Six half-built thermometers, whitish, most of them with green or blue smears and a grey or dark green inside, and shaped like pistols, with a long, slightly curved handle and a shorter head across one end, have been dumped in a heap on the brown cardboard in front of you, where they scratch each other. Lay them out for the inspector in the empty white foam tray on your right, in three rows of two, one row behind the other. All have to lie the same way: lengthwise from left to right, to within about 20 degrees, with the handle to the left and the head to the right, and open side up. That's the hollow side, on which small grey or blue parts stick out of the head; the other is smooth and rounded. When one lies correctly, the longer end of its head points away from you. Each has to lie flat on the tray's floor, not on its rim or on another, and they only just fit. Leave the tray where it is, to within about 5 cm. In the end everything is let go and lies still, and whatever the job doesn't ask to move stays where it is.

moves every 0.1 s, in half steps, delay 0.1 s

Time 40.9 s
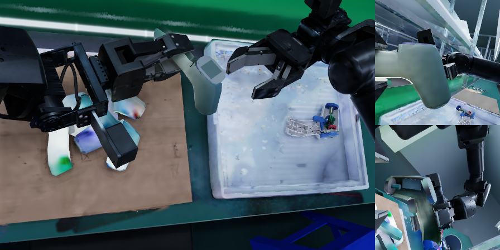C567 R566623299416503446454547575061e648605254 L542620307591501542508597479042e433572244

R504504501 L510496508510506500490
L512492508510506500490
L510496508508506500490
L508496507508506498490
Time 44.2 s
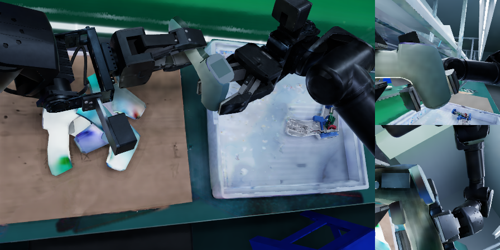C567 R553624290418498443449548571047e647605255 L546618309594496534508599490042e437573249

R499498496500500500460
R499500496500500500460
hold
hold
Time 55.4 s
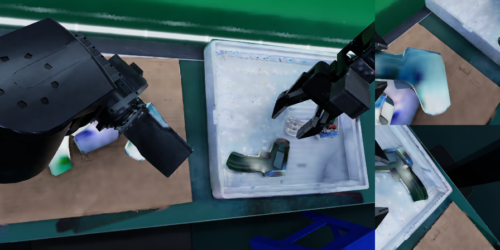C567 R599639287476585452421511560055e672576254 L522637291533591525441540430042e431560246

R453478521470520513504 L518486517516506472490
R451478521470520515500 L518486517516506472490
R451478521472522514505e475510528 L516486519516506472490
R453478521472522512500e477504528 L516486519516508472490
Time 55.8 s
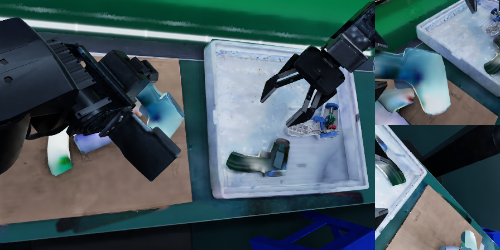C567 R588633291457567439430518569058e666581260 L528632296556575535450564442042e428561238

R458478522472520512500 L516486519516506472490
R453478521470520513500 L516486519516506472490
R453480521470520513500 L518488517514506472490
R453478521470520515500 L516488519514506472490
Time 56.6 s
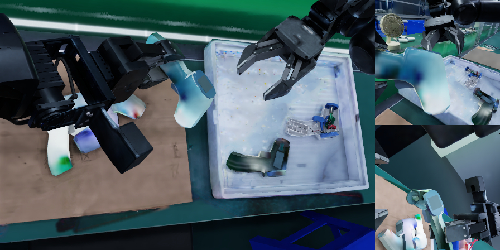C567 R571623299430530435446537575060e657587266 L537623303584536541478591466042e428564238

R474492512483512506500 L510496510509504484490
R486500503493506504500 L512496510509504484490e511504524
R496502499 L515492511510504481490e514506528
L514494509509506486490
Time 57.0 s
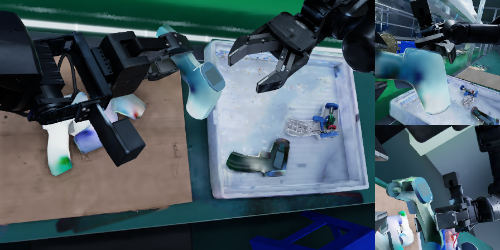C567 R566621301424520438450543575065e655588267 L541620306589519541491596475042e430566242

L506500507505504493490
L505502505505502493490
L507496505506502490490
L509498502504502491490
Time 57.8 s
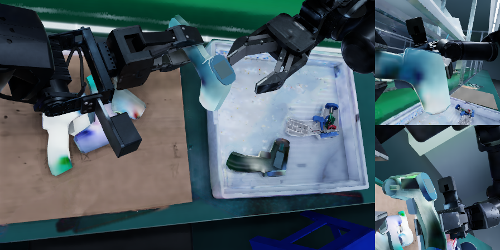C567 R566622301424519438450543575065e655588267 L544617309593501538505599485042e434569248

hold
hold
hold
hold
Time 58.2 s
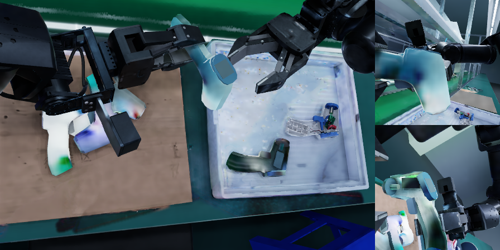C567 R566622301424519438450543575065e655587268 L544617309593500538506599485042e435570248

hold
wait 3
R480506484502494502494
R465510471502490502494
R459510464501490504500
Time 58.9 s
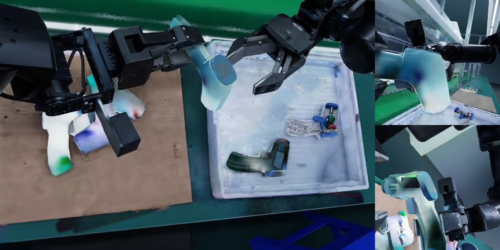C567 R563622298426520436447542574061e655588268 L544617309593500538506599485042e435570248

R477506478500494502500
R484506481
R482504482
R481506480
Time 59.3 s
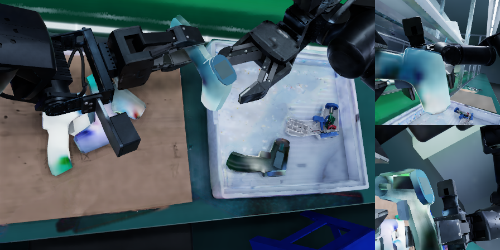C567 R559623295427519435445541573060e653589268 L544617309593500538506599485042e435570248

R484506483
R489504486
R489504488
R490504490
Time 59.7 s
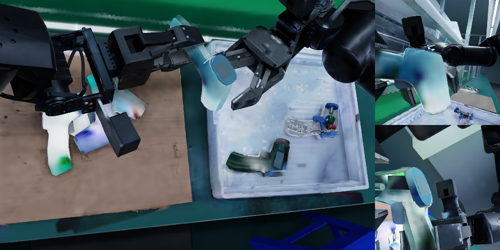C567 R556624293427519434445541573060e652590268 L544617309593500538506599485042e435570248

R492504490
R492504490
R491504488
R492504490
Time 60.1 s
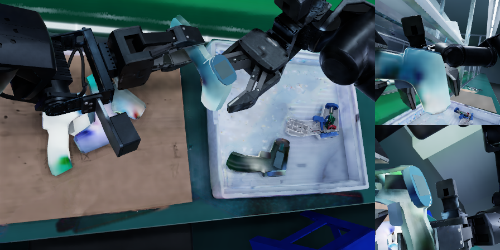C567 R555624291427519434445541573060e652591268 L544617309593500538506599485042e435570248

R494502493498500500460
R497502497498500500460
R499500496498498500460
R499500496500498500460
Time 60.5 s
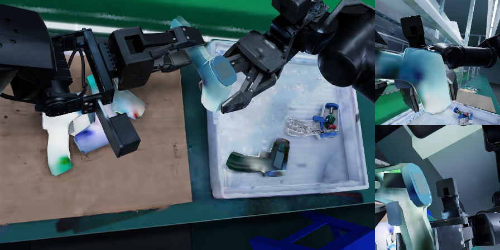C567 R554625291427519435445541573048e652591267 L545617309593500537506599485042e435570248

R499500496500500500460
hold
hold
hold
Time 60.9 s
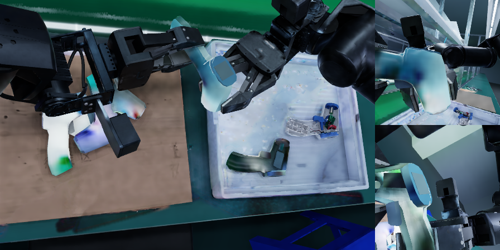C567 R554625291427519435446541573048e652591267 L545617309593500537506599485042e435570248

hold
hold
L498500502500500502514
L498500502500500502514
L498500502500500500512
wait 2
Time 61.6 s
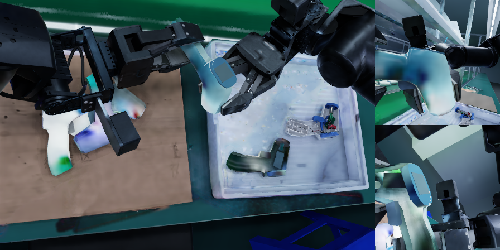C567 R554625290427519434445541573048e652591267 L544617309593500538506599485054e435570248

hold
hold
L481500490
L459500482
L446500479
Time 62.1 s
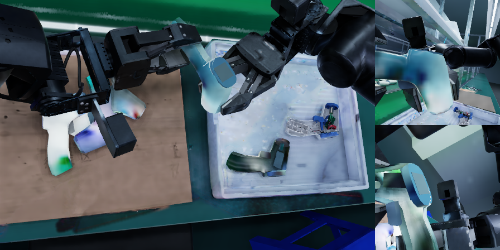C567 R554625290427519434445541573048e652591267 L542617308593500537506599484054e434569247

L448500479
R517508504513492493490 L465510479489488505500
R536516506526484488490 L479520480477478509500
R543514509532482487490 L488522472473476508500
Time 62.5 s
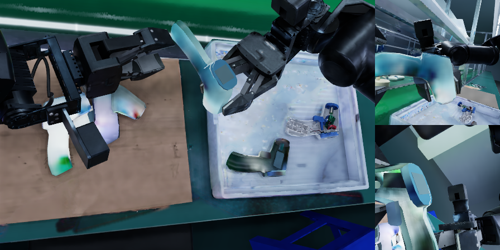C567 R558627291432528433443537573048e653590268 L533619304589507545504597477054e429566238

R543516509531482485490 L488524472473476508500
R543516507530482485490 L487524470473476508500
R543516507530482485490 L487522470473476508500
R544516507531482485490 L490522472473476508500
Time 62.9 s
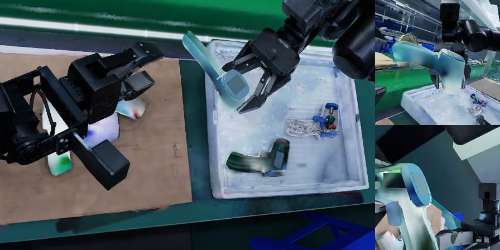C567 R565631292443548433438528573048e656585269 L530624300580520556503592462054e426565230

R544516507532482487490 L490522472473476508500
R544516507530482487490 L490522472473476508500
R544518507530482485490 L490522472475476508500
R543516507530482485490 L492522471475478508500
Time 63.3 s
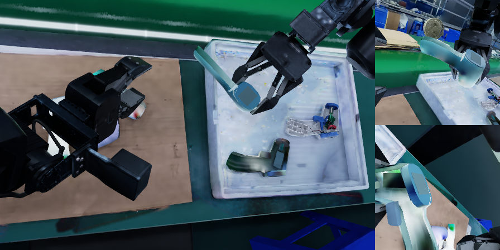C567 R575635294457568440431519570048e659581269 L526629296566537565506584446054e425565226

R543516507530482485490 L492524471473478508500
R544516507531482485490 L492520473473476508505
R544516507530482485490 L494516475475476508505
R543516507530482485490 L496516474475478508500
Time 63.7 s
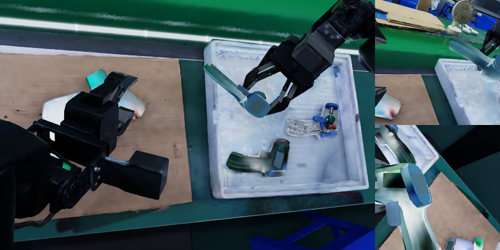C567 R584639296473584453424512565048e663577267 L522636291550555567512572431057e426567228

R543518507530482485490 L497516476477478507500
R542516505530482485490 L495516479477478507500
R544516505530482485490 L496516480477478507500e527526547
R544516505530482485490 L492514483477476507500e531530548
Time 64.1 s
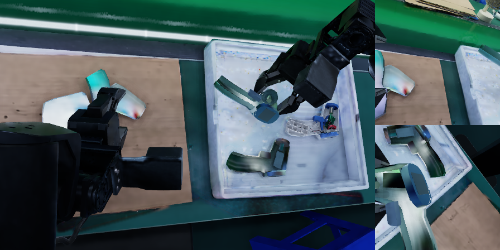C567 R593643299487595471418507556048e667574264 L520641285535571561521558421059e430572236

R544518505530482485490 L489516488477476509500
R542518503530482485490 L490518490477476509500
R543518501528484486490 L491520488477476509500
R543520501528482486490 L489520488477474509500
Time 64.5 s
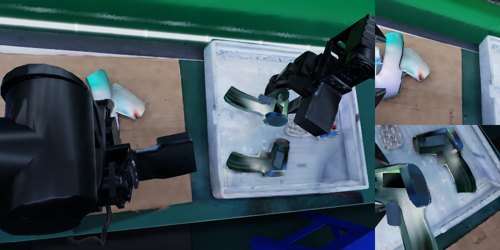C567 R602646301501600493412504547048e671571259 L517645280519583552532545416059e436578244

R543520501528482486490 L489522486475476508500e524502536
R525514494515490493490 L492516493485486505500e510486528
R521510493511492494490 L489512498491488506505
R523510501516490490490 L492512490487486507505
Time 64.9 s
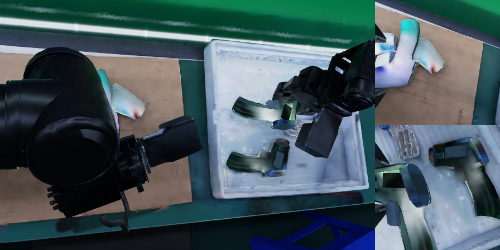C567 R609649302508599510408504539048e675569255 L515649277508591541542534416059e440581249

R522512497512490491490 L492514492487486507500
R518510496509494494490 L493510497491490504500e506484519
R509506496505496497490 L493510495491490504500e502480518
R501504496 L491506496493492504500
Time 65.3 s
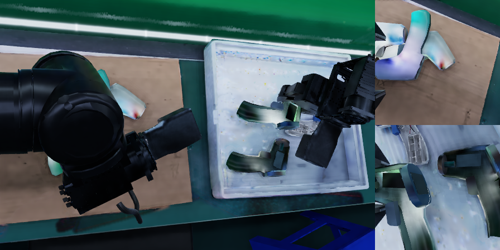C567 R613650303513597520406505534048e676568252 L514651275502594533549528417063e442580252

L493508495493492504500
L495508495493492504500
L495508497493492504500
L495506495493494504500e503484516
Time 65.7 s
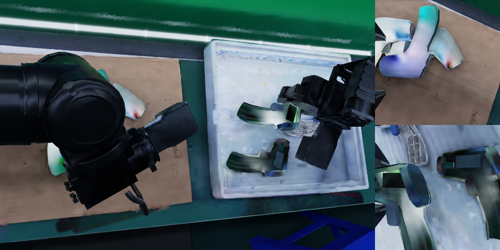C567 R613651303513597520406505534048e676568252 L513653273498596527553524419063e443579254

L496504499497496503500e501480516
L497502503
hold
hold
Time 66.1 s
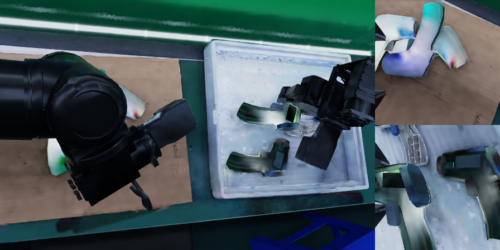C567 R613651303513597520406505534048e676568252 L512653272496597524555523419063e443577256

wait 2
R502524498 L495528507500500502495
R501548496 L490558512499500506495
R500544492 L490552502497500507500
R501542494 L494544501
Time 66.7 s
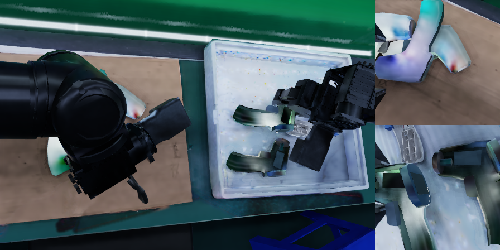C567 R613656302513597521406505533048e675570253 L511660275493597525554525420059e445579256

R500546500 L495548505e507508503
R502542498 L495546503e507506505
R500532498 L495534505
R502516500500502502514 L497518505500500500460
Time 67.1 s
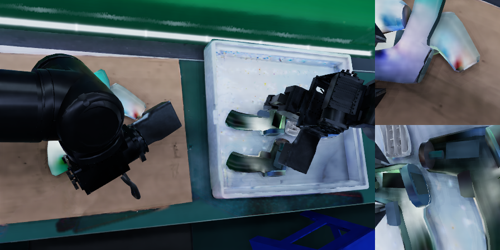C567 R612664302513597520406505533048e674573253 L510669276493597525554525419059e447581257

R502506500500502502507 L500506498498500500460
R504500501500502500505 L499502496498500500460
L499502496498500500460
L499502496500500500460
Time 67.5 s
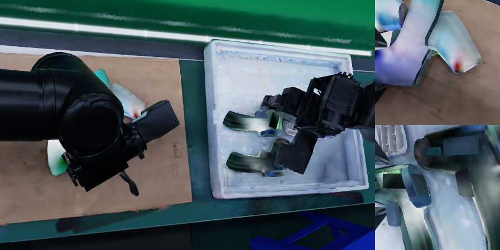C567 R612666302512597520406504533055e673574253 L510670277493597525554525419047e447581257

L499502496500500500460
hold
hold
R500470498
R497440495
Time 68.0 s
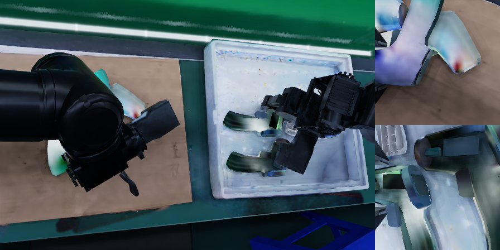C567 R613665302512597520406505534055e674574253 L510670277493597525554525419047e447582257

R494450501
R493450504 L499492496
R490438502498500500500 L499482496
R489432506 L500476500
